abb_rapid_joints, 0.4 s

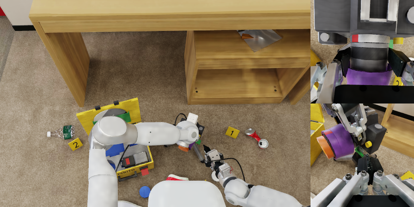R joints -35 25 -49 112 48 6 33, 445 -172 267, 83 31 -46, 41 -90 13, 0. L joints 156 84 -92 -77 -138 19 -47, 515 -105 233, 29 -14 -95, -42 -91 0, 60. Camera -8 50 1581, 47 1 -88, 0 -100 -1
T_ROB_R: MoveAbsJ [-35.5,25.4,-48.6,111.6,48.5,6.2,32.7], vmax, fine, tool0;
T_ROB_R: g_MoveTo 0.0;
T_ROB_L: MoveAbsJ [155.9,84.1,-92.2,-77.4,-137.5,18.6,-47.1], vmax, fine, tool0;
T_ROB_L: g_MoveTo 60.1;

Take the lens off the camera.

T_ROB_R: MoveAbsJ [-34.8,27.1,-48.4,109.9,48.8,5.6,32.2], vmax, fine, tool0;
T_ROB_L: MoveAbsJ [156.2,84.0,-92.5,-77.5,-137.2,18.6,-47.4], vmax, fine, tool0;
T_ROB_L: g_MoveTo 37.7;
